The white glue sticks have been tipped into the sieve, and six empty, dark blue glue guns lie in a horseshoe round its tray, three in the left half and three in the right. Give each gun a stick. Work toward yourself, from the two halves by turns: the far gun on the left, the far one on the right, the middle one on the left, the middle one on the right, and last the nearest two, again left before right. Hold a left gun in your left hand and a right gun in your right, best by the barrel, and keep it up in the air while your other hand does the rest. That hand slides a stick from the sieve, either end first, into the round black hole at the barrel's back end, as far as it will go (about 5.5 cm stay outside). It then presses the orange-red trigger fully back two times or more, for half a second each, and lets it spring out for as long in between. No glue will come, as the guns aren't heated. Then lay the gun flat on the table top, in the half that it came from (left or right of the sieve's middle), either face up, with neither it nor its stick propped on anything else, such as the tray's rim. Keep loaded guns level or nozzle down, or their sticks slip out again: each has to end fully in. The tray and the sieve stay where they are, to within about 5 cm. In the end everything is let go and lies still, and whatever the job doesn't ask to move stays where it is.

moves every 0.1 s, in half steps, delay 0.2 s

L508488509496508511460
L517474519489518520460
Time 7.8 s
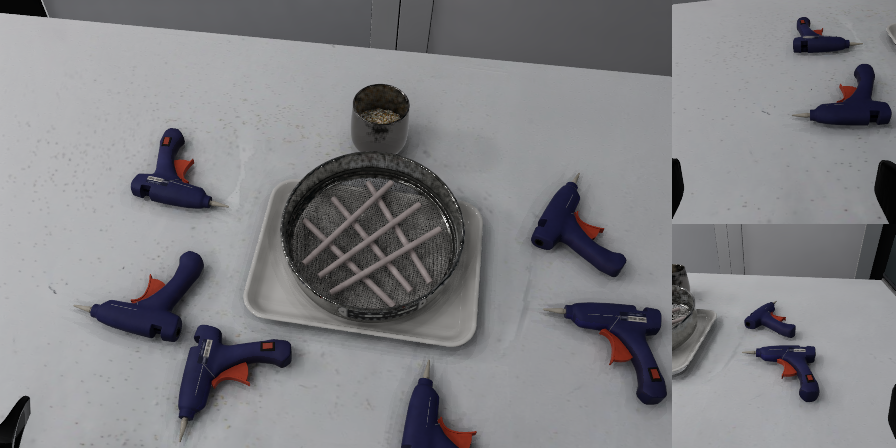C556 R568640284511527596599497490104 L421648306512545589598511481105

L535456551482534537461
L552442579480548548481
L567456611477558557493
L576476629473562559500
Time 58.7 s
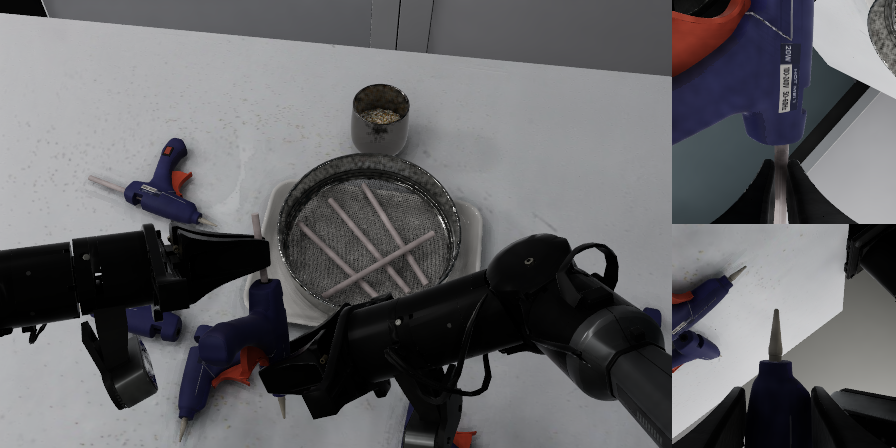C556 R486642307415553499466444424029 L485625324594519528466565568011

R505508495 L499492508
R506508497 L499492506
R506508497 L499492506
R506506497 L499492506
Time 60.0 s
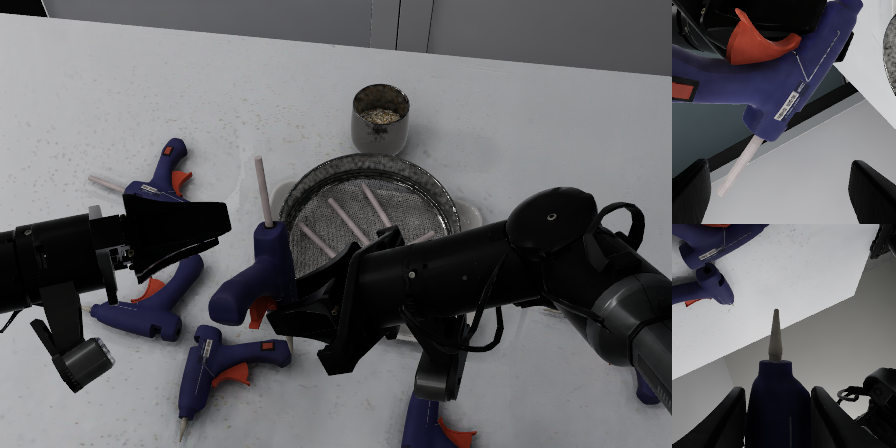C556 R488630322415550512471473408029 L476616326593509537479593530075

R515438627571502488490 L493458521437482439500
R513450593553500491490 L512468522461490460500
R511462569539500493490 L526480520480494477500
R509480543522502496490 L521492515490498489500
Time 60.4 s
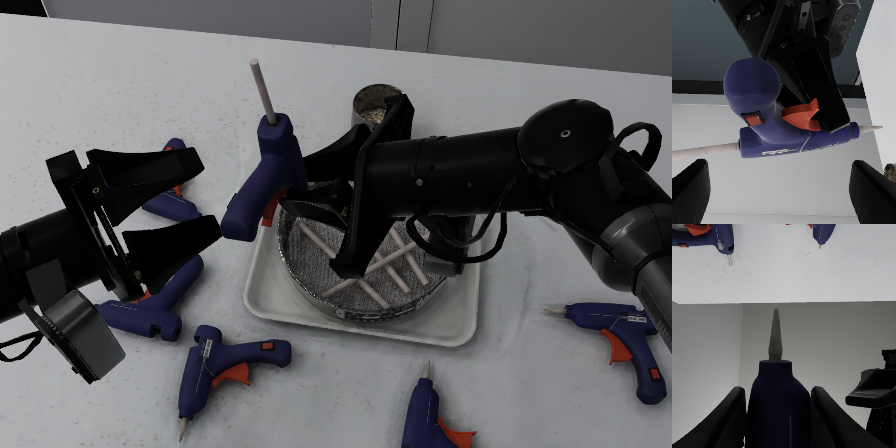C556 R490620341417546530472512405029 L476610328588495547508600495076

R507494527512504496490 L510492511497498494500
R505500519506504497490 L503492508
R505502517 L501492504
R505502515 L501492504
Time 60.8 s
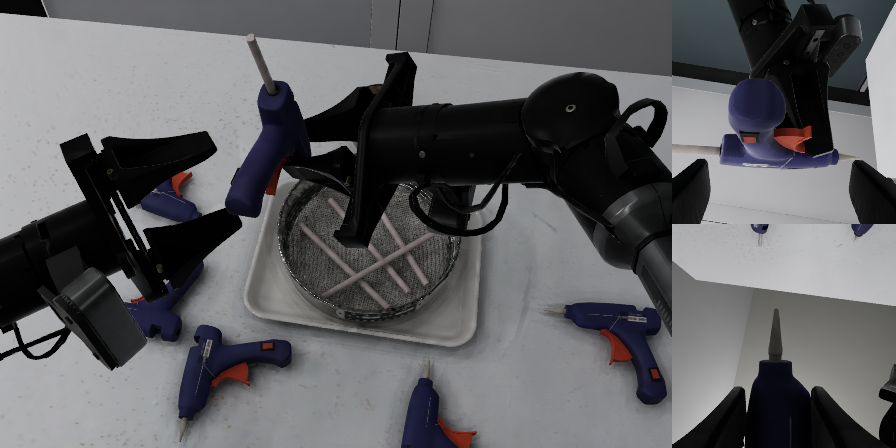C556 R490617344417545533473519406029 L479610330588494547511599491076

R505502515 L500490502
R504502513 L500492502
R504500510 L500494500
R503498504
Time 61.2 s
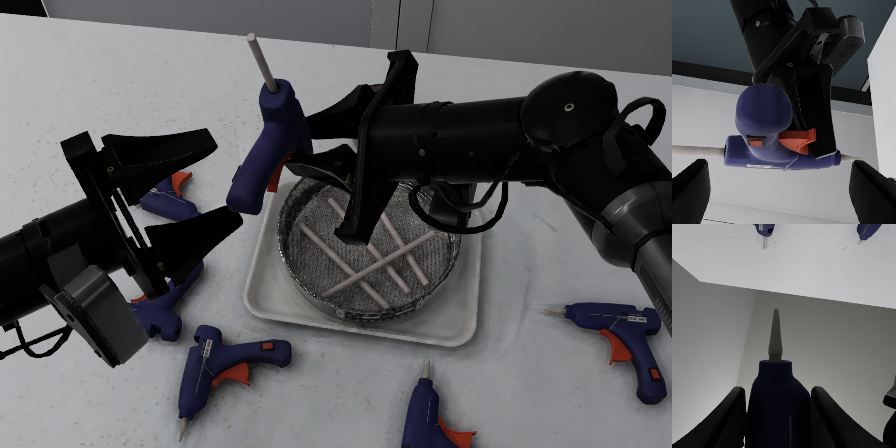C556 R490618346418545534472520406029 L479609330588493548512599492076

hold
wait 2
L526492510
L550486520
L557488525500500502500
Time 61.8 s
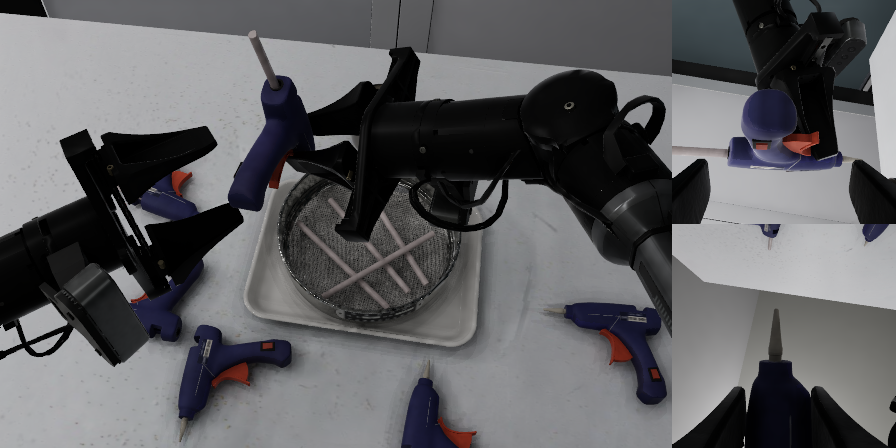C556 R491618346418545535472521406029 L480608330588493547513599492076

L549496528
L530504519501498504460
L514506512501498504460
L503506506500498502462
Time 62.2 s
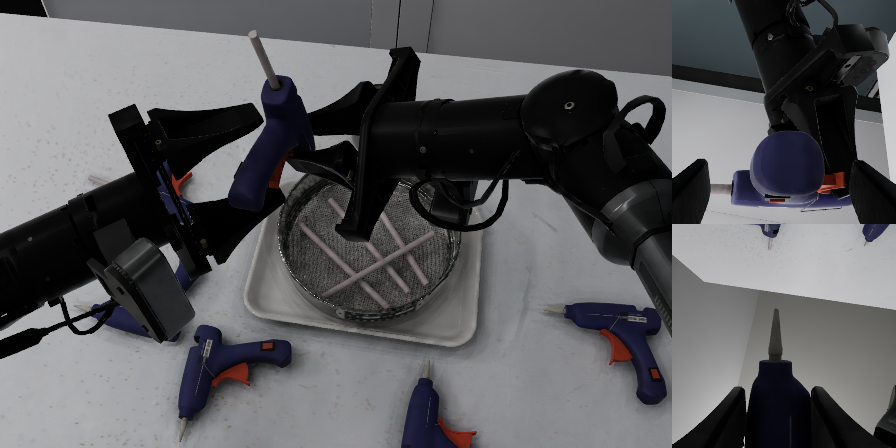C556 R491617347418545535472521406029 L488606334588493547513599492062

R497502496 L501494504502498500482
R495502495 L500500500502500500493
R495500497
R495500497
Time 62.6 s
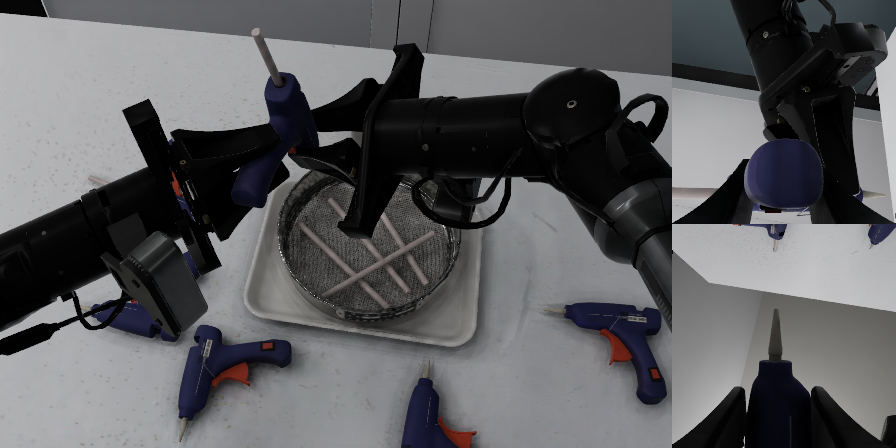C556 R492617347419545536471522407029 L489606334588493547513599491028

R495500497
R495500497 L500502500500500502507
R495500497
R495500497
R495502497
R497500496
R498500498
L498502500500500500540
L500502500500500502540
L500502500500500500531
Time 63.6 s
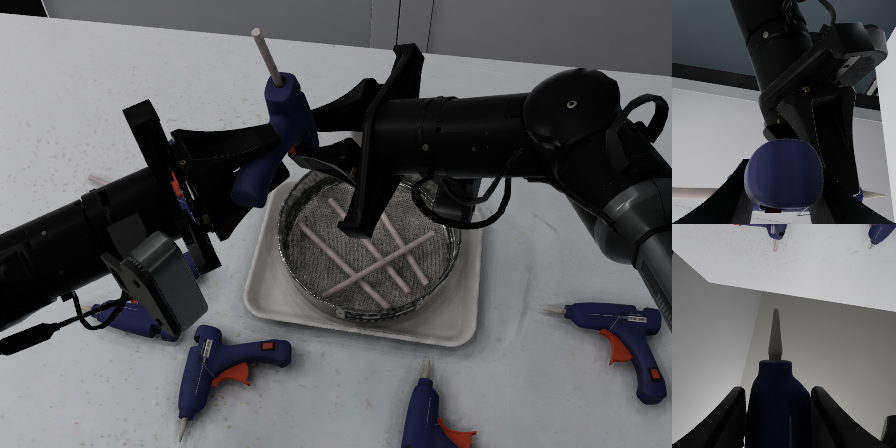C556 R491617347418545536471522407029 L489607334588493547512599492041

R507502503 L500502500498500500511
R509502505
R507502505
R507502505
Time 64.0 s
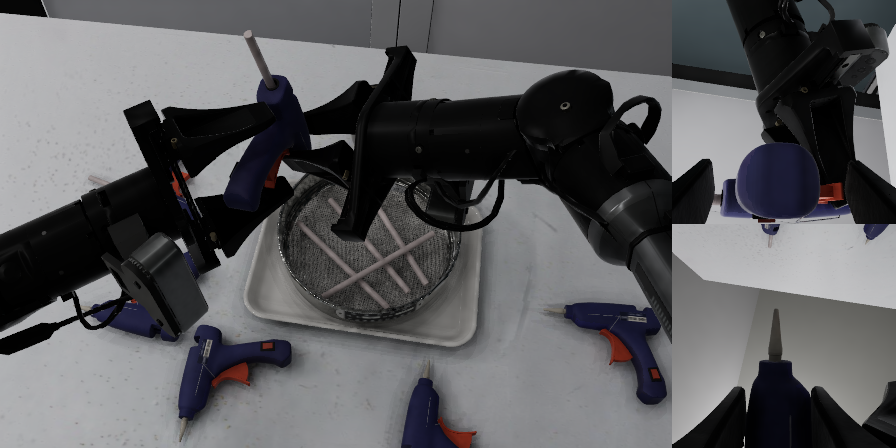C556 R490617346418545535472522406029 L489607335588493548512599492071

R505500503
R504500501
hold
hold
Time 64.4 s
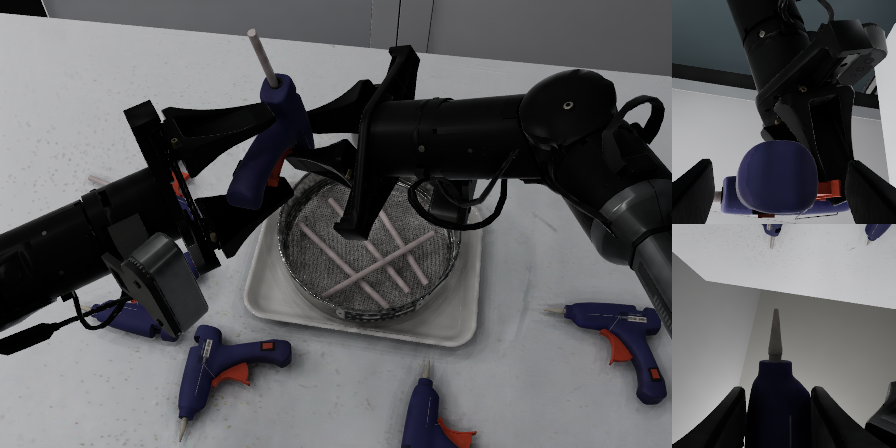C556 R491617347418545535472522407029 L489607335588494547512599492071

hold
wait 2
L500500500502500500460
L500500500502500500460
L500500500502500500467
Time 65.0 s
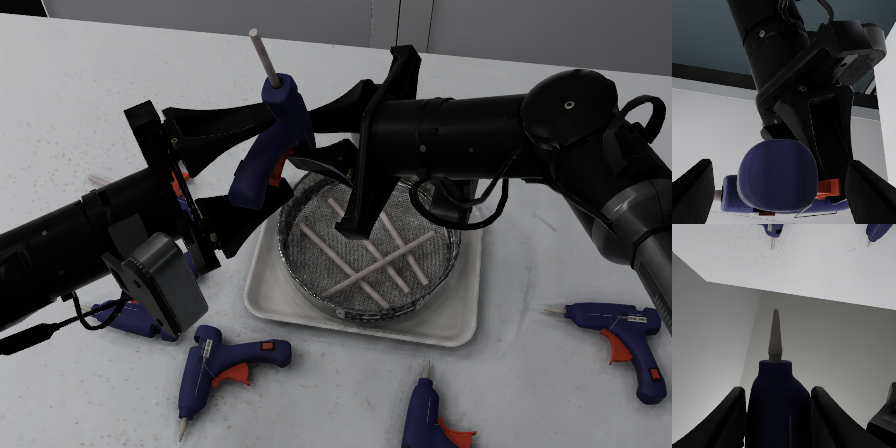C556 R491617347418545535472522407029 L489607335588494547512599491058

L500494500502500498486
R498496500 L500498500502500500495
R496496501
R498496500
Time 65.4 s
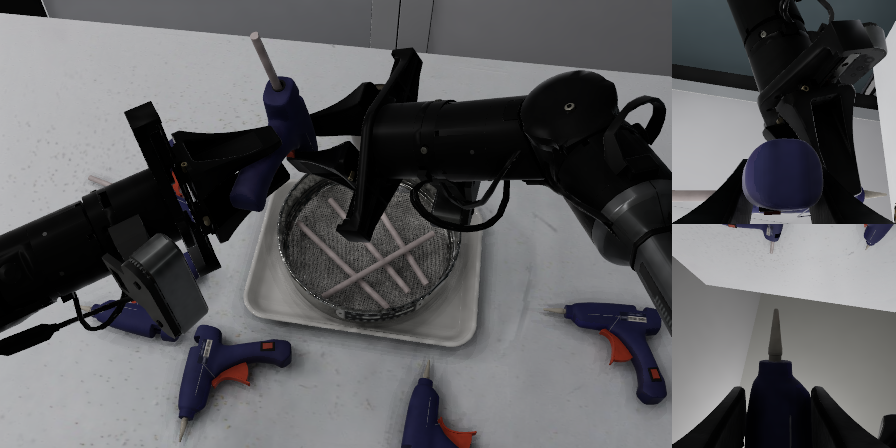C556 R491618347418546535472521407029 L489607334588494547512599492028

R498496500
R498496500 L498498500500500500506
R498496500
hold
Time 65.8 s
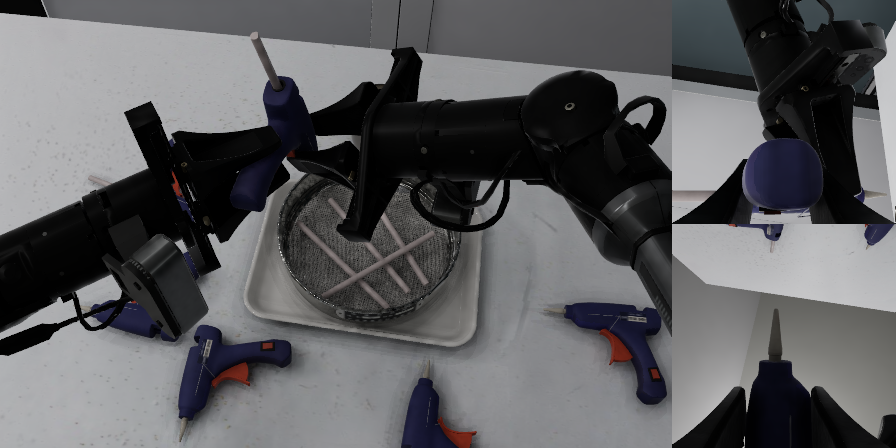C556 R491618347418546535472522407029 L489607334588494547511599492028

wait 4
L500500500500500498540
L500500500500500498540
L500500500500500500535
L500500500500500500516
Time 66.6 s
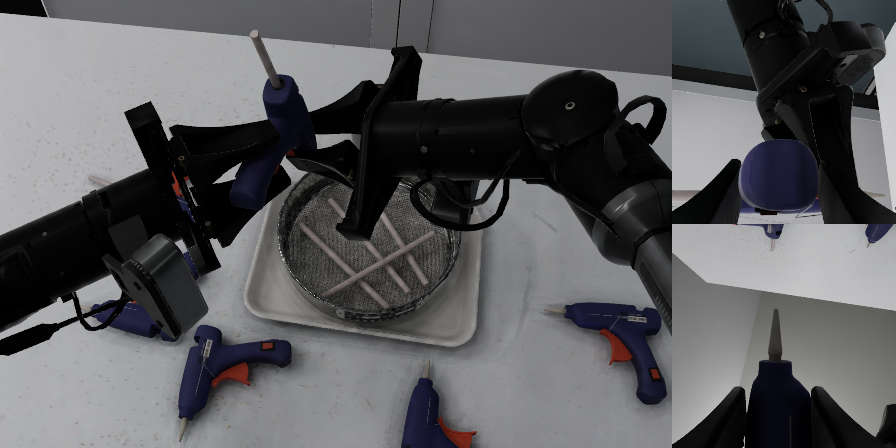C556 R491617347418545536471522407029 L489607334588493547512599492060

R500504500 L500500500500500500505
hold
hold
hold
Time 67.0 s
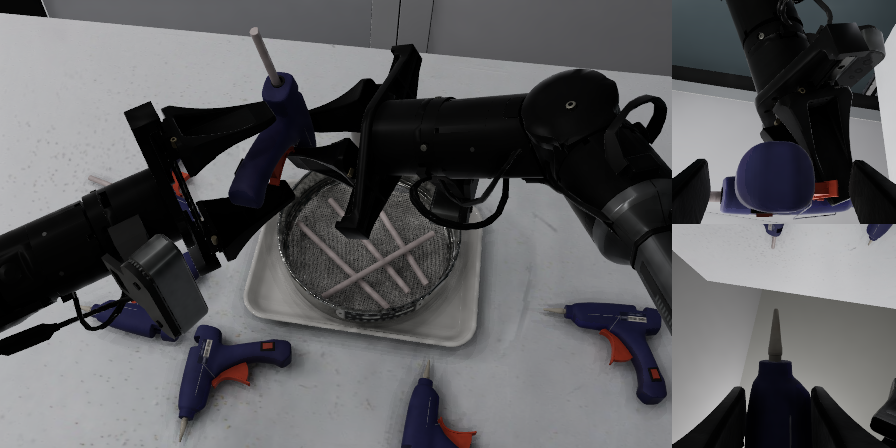C556 R491617347418545536471522407029 L489607334588493547512599492076

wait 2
R520520511506494487490 L476502490
R542538521514490473490 L452504478
R581568537522482450490 L421526479493488505476
R614592550529476432490 L404546485486476511476
R637604556532470422490 L414590518467456524488
R647608555531466418490 L429626550453442534500
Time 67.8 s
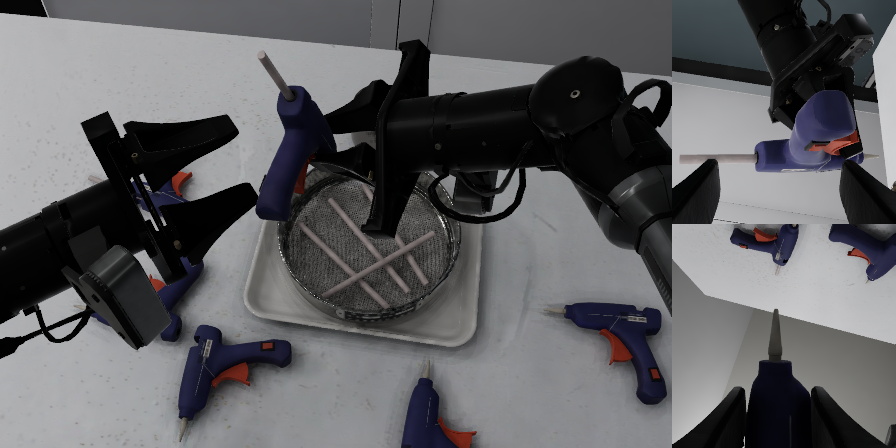C556 R500625351426558534486536408029 L478609332585495552511599491053

R651608552529460416490 L438656555444440552500
R650606550526456415490 L436668543441446562500
R653604552524452413490 L430662520442458577500
R656600551520448412490 L424648508445466584500
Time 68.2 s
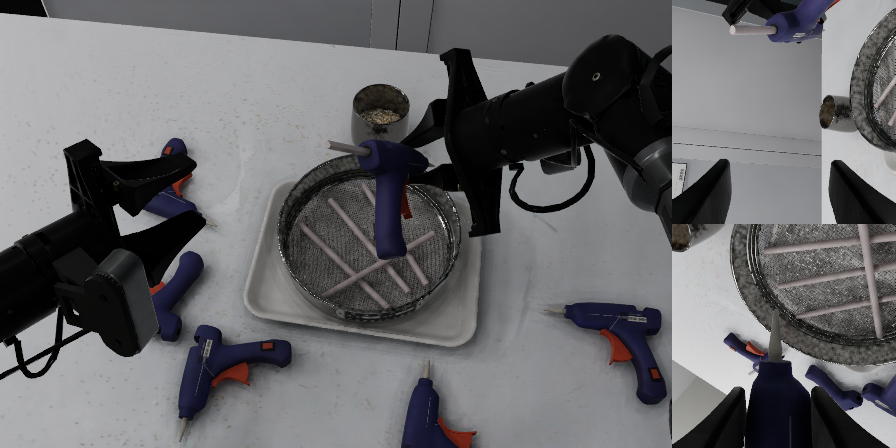C556 R523642360450581532525548416029 L468629339563530572494594466053

R660596550513446409490 L407622503445468586500
R662592550507446408490 L392606500443468586500
R662588548501446409490 L393592489431468574500
R662588546497448409490 L397582480421464560500
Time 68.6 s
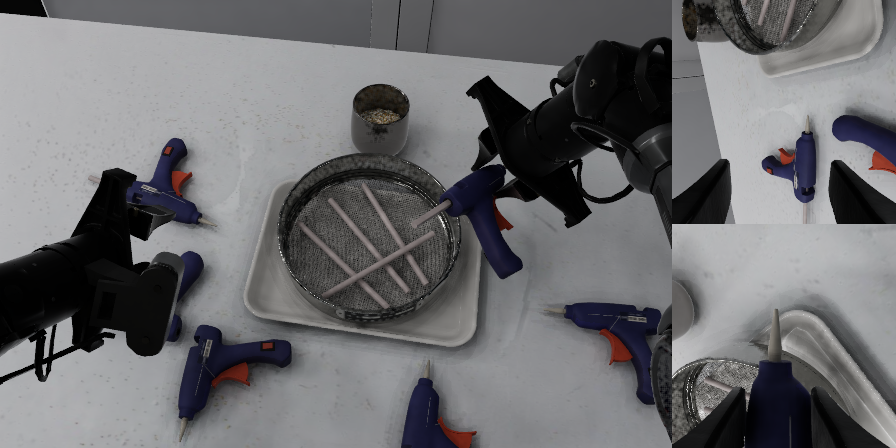C556 R548658368483594530567533434029 L455649341525571566466570437053

R617592531495462436490 L424568472421470537500
R574596520497478460490 L448556466424474519500
R537576514501488482490 L475540470440482506500
R517560507503494491490 L492526475455488497500
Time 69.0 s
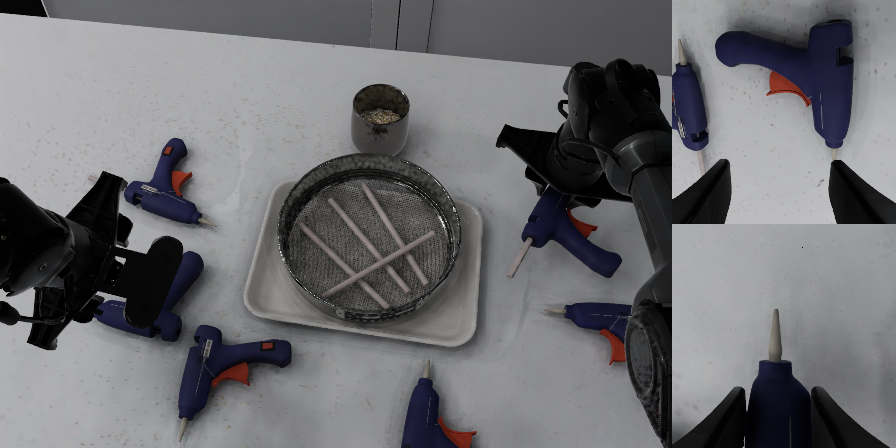C556 R567673374512596527587502451029 L442659340494594533467530410053

R509534505501496496523 L497516482473496498500
R507518503501496496523 L500508486484500499500
R505508503501496496519 L498506490490502502500
R505508503 L499504492494502501500
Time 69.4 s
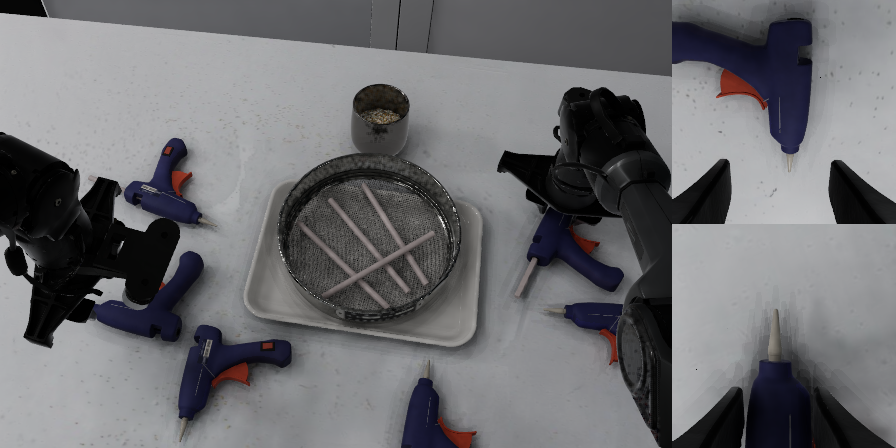C556 R569679374514595527588500452049 L441662338495598517474515405053

R504508501 L497504492494502503500
R504508501 L497504492494502501500
R504508499 L499504492
R504508497 L499502496
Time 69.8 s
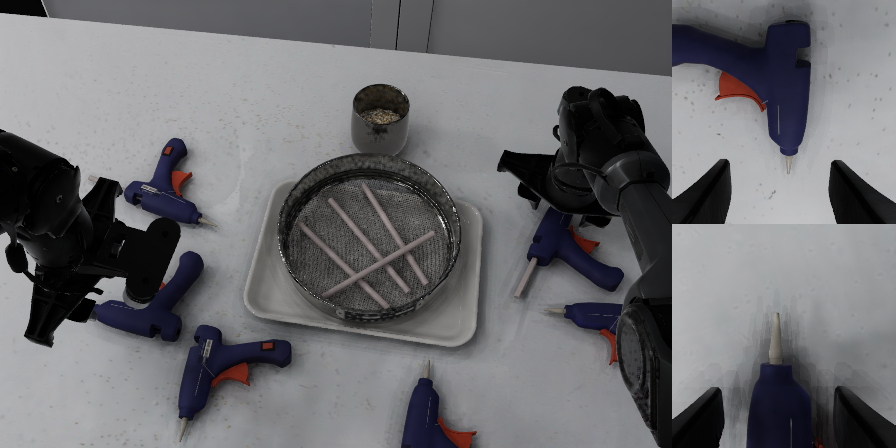C556 R569679375515595528588500453051 L441662338494599515473513405053

R502508498
R502504498
hold
hold
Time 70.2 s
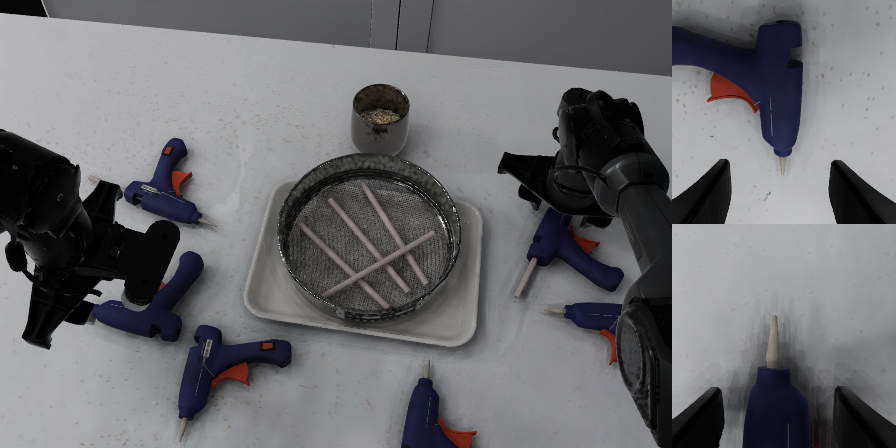C556 R570680375515595528589499454051 L441662337494599514473512405053

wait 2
R500472500 L501528504
R500444500 L501554506500500502500
R466414489502510510469 L502578510
R432388479503520518469 L502590510
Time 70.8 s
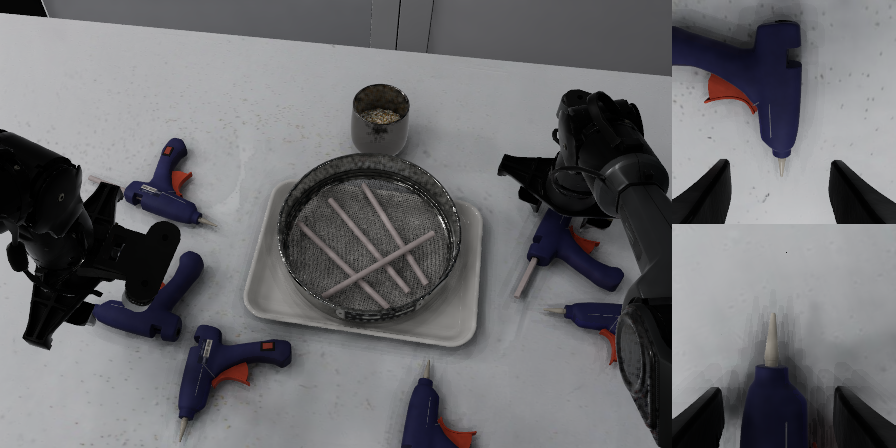C556 R570679374516595527589498454051 L441665338494599513473511404053

R382400463503532530481 L499574508
R349424448502540538500 L499556506
R333446434500540536500 L499530504
R331460423497538533500 L498516502
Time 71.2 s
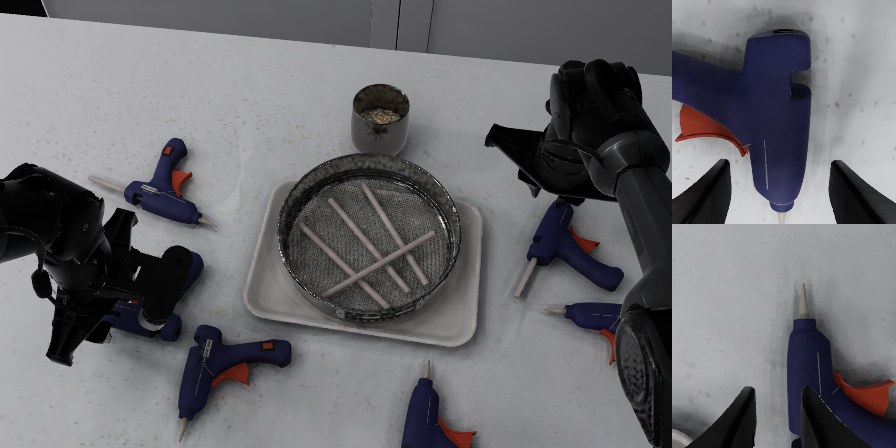C556 R556664370509596528582509444020 L442677339494599512473510404053

R335472422495536531500 L498506498502502502460
R337480424495536531500 L497504496502502502460
R353492431493534530500 L497506496502502502462
R368500439492532528500 L497504496502500502471
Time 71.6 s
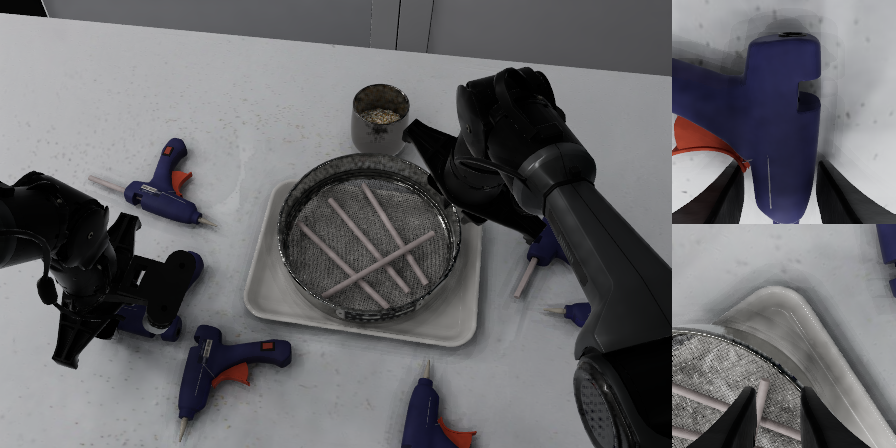C556 R528661358499597526568520429020 L442679339494599513473511404030

R405502455496524523500 L498504498502500502471
R432500469497520519500 L498504498500500502471
R465494484500512512500 L497484496
R483488495499508508500 L497462494
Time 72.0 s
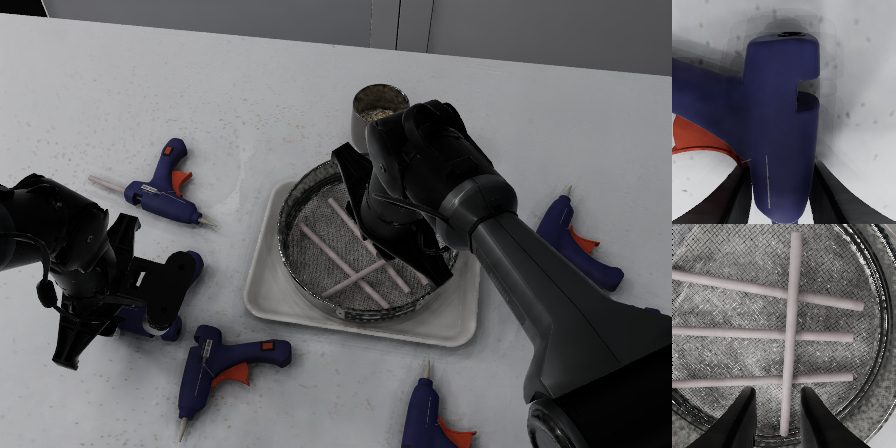C556 R510663349491597523555524420020 L442679339494599514473512404030

R493488497501504504500 L494424489
R496486499 L496390487
R496488499 L501392492
R496488499 L503408491
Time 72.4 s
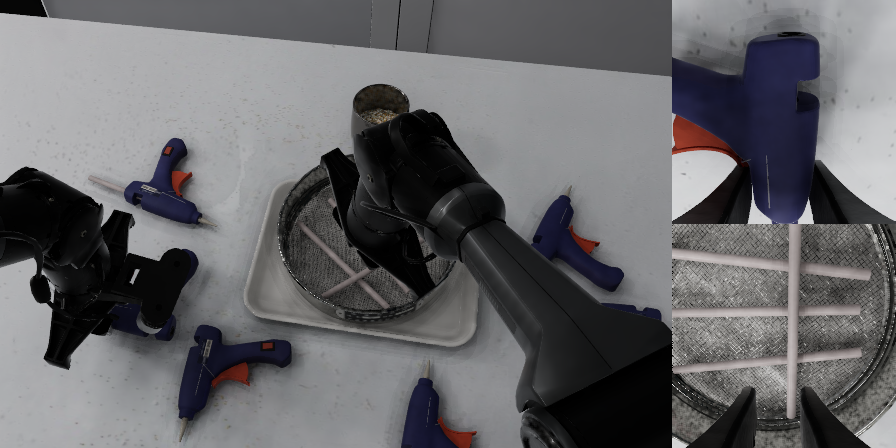C556 R508663349490597523553524419020 L440671338492599513473511404030

R496488499 L505444493
R496492499 L508468497
R498494498 L508482501
L509484503
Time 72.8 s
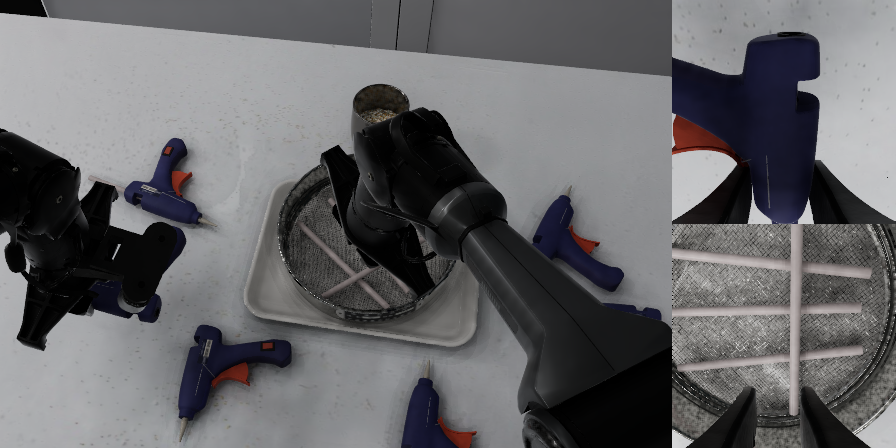C556 R508662349490597524552525419020 L440662336491599513473510404030

L509484505
L509484505
L509486503
L504492501
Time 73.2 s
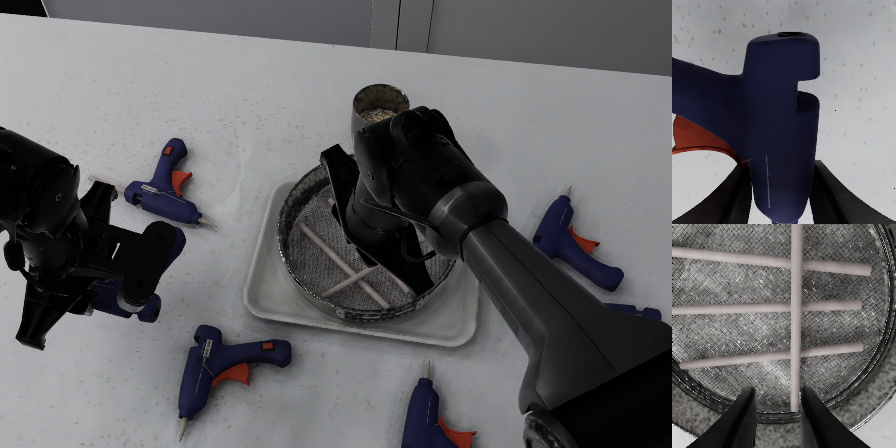C556 R508661349489597523552525419020 L440661337492599513473511404030

L502496500
hold
hold
R485528492489500496500
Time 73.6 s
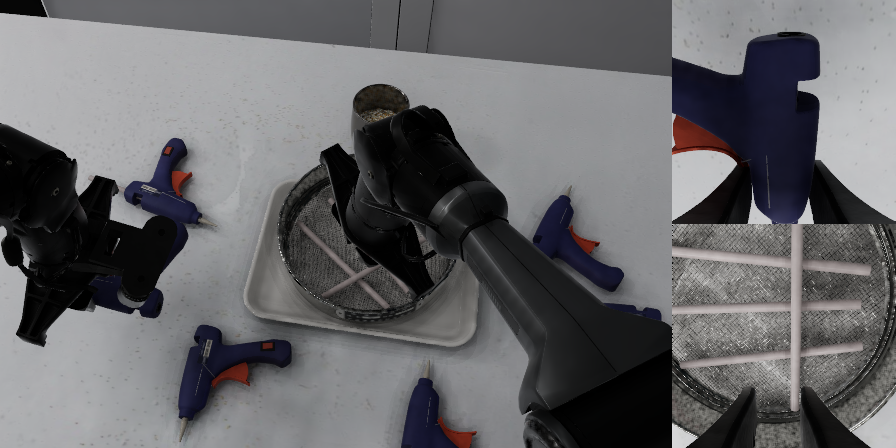C556 R508661349489597523552525419020 L441660337493599514473511404030

R469556485478502491500
R472588488474502490500
R484610490474502490500
R499596496483502493500
R502570502491500495500
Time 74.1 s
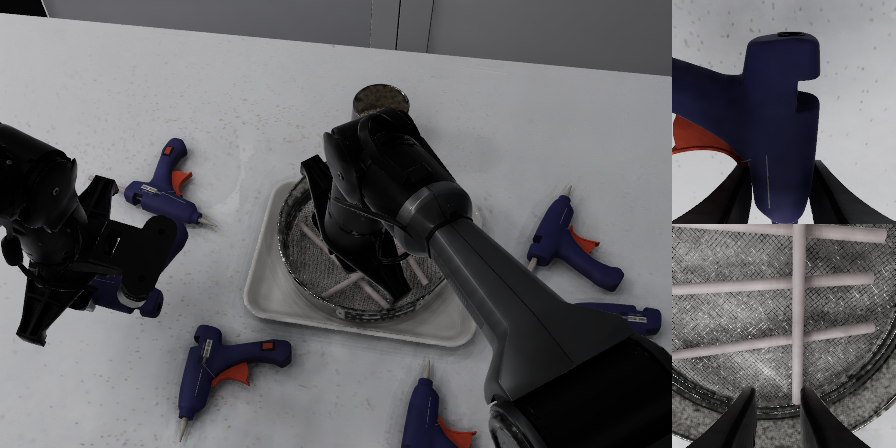C556 R503670347493599513553515416020 L441660337493599514473512404030

R503540504
R499522504
R499512506
R499512504
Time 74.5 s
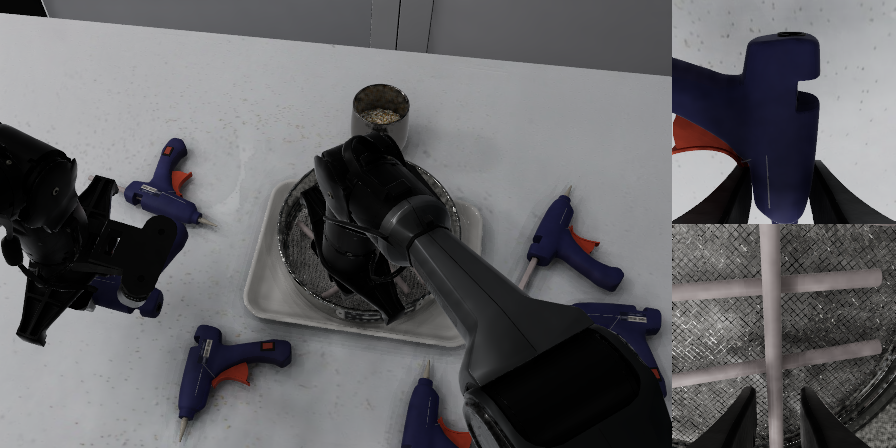C556 R503677347495599509553510416020 L441660337493599514473512404030

R501512504
R501514504
R500512502
R502508502
R502504502
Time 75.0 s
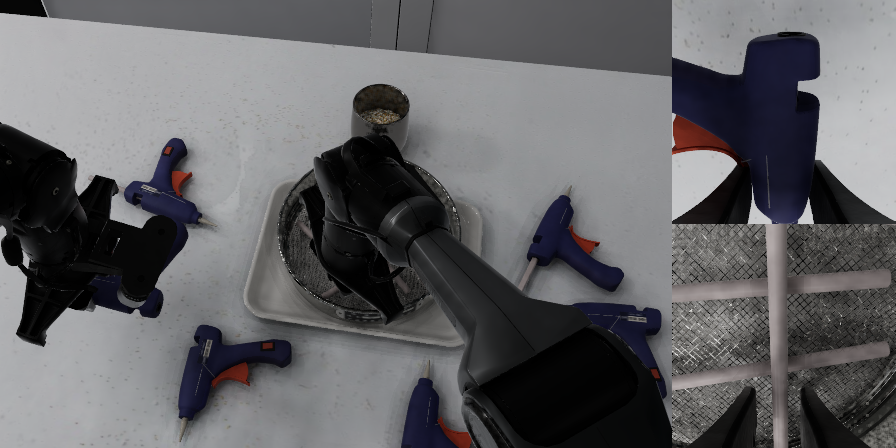C556 R503678347495599510553511416020 L441660337493599514473512404030

hold
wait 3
R500504500 L519498495505488495490
R500508500 L539498491510476488490
R500508500500500500480 L572496480516452475490
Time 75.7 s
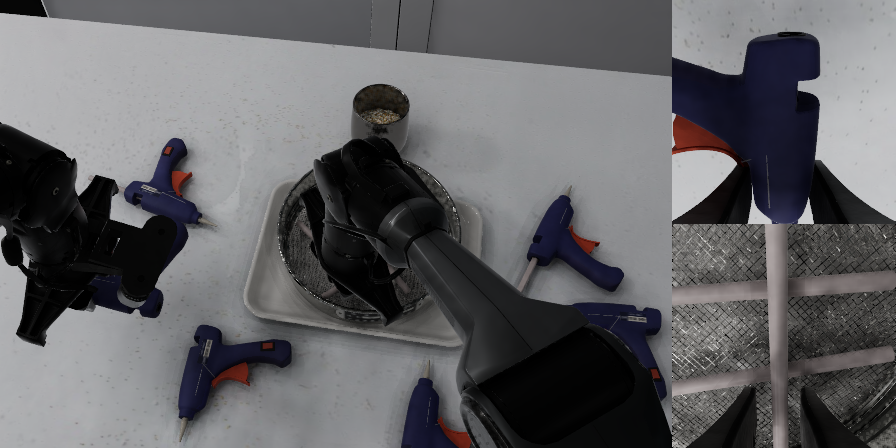C556 R503679347495599510553511416020 L441659337493599514474512404030

R500506500500500500480 L594496470520438464490
R500506500500500500493 L611490461520426452490
R502506498500500500495 L619484458517422444490
R502506498500500500495 L624474455510422438490
